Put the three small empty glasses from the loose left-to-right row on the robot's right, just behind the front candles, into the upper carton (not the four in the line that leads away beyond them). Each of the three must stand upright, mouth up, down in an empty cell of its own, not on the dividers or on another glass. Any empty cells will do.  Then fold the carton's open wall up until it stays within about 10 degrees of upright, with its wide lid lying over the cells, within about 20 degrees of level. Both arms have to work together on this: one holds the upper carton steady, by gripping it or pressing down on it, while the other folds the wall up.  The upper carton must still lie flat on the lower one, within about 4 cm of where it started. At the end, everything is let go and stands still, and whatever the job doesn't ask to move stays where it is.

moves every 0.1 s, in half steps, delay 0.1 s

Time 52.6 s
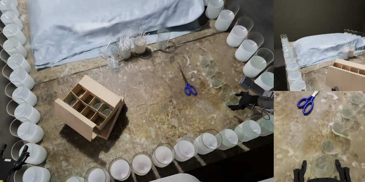C567 R617758350457585532560501580065e644657262 L393700284508526596600500491070e446711169

R502500502500500498484
R500498500500500500484
R500498500500500500484
R500498500500500500484
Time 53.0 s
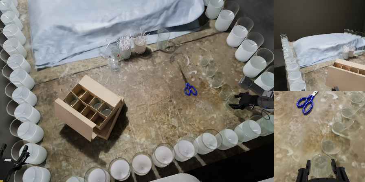C567 R617758350458585532560500580048e644657262 L393700284508526596600500491070e446711169

R500498500500500500492
R500500502500500500492
R500488500500500500492
R500476500
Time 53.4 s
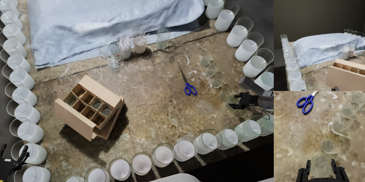C567 R617758349458585531560500580048e644657261 L393700284508526596600500491070e446711169

R500468502
R500468502
R500468502
R500470502
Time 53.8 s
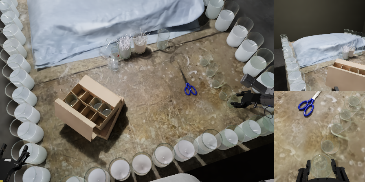C567 R617753349458585531560501580048e645656259 L393700284508526596600500491070e446711169

R500474502
R500472502
R500470502
R500468502
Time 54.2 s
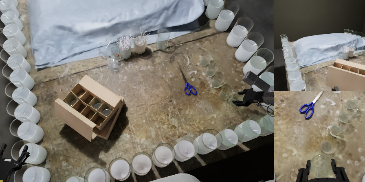C567 R617747349458585531560501580048e645655256 L393700284508526596600500491070e446711169

R500470502
R500470502
R500470502
R500472502
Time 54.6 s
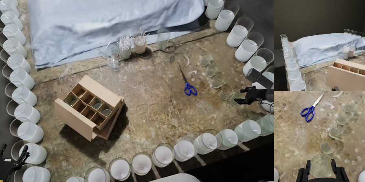C567 R617741350458585531560501580048e646655254 L393700284508526596600500491070e446711169

R500484500
R500496500
hold
hold
